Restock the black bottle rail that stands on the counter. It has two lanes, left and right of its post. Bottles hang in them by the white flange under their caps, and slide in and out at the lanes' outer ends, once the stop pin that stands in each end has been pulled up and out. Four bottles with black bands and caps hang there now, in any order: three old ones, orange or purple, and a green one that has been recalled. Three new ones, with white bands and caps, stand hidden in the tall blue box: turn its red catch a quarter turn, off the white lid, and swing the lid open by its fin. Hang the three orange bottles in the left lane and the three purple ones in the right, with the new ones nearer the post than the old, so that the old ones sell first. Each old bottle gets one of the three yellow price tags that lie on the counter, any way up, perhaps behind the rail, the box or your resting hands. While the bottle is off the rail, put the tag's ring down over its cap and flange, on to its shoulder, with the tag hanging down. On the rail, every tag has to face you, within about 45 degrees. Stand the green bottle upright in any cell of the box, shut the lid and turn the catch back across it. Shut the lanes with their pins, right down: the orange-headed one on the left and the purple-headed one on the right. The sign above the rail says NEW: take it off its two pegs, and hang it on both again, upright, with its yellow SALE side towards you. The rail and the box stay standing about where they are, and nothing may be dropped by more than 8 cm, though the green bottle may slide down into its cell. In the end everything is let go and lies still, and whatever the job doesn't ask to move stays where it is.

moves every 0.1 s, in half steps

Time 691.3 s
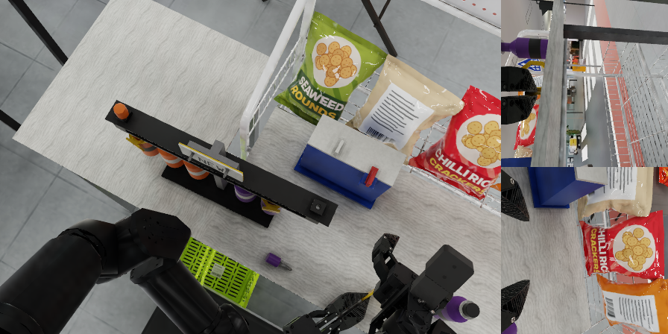C575 R576712269541575552579500438080e552689164 L557735248583523551448501585003e449680265

R494498496479502518500e761376500 L488492492499500503522
R494498496478504520500e842296496 L476486484500500500522e468508501
R492520460458508529500e818258523 L459476474500504500518e453506507
R503538425440518538500e738262549 L444470471497504499508
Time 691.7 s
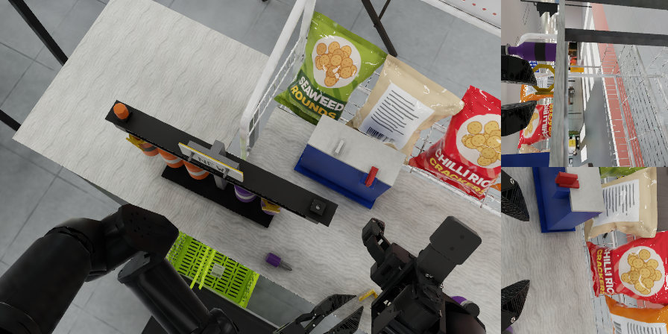C575 R567709273525585546581508441080e584671169 L551731245583524550448500586023e443679268

R522536399429534543500e658292550 L446466490497520497500
R520516409434540545500e584354540 L447472509497534497500
R495508426456538538500e535426511 L436458543499538509500
R482514436473536529500 L426442547502542521500
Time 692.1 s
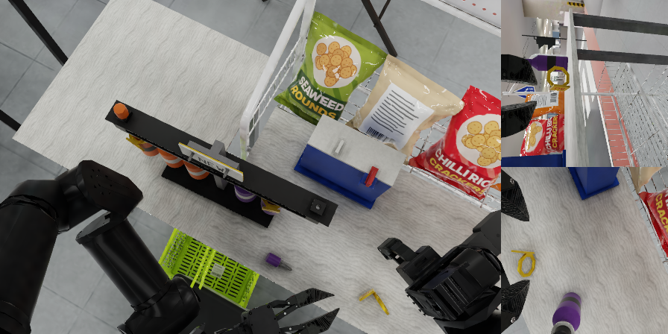C575 R567713256502600506560503420080e603645175 L538725247592529527471501596024e429665283

R474542435485524515500 L430424556505536528500
R483558444494514501500 L431424558506530534500
R485554459497504497500e502494484 L438416554507528536500
R488542472498498496500e503490497 L441416560510524539500
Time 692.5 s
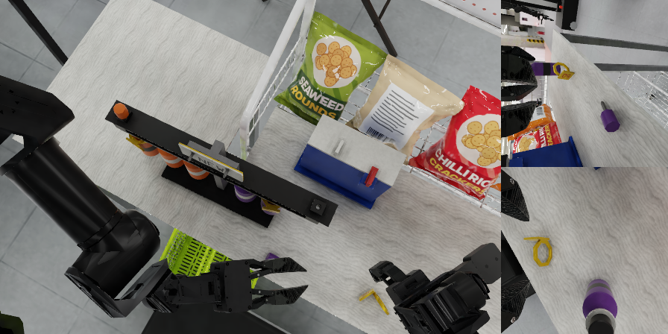C575 R564723246500600501553501415080e603645170 L523712257584554508495493600024e413629297

R500520489 L443412561513522540500
R497506497 L446410562513520540500
L449410563515518539500
L451410564515518539500e496344450
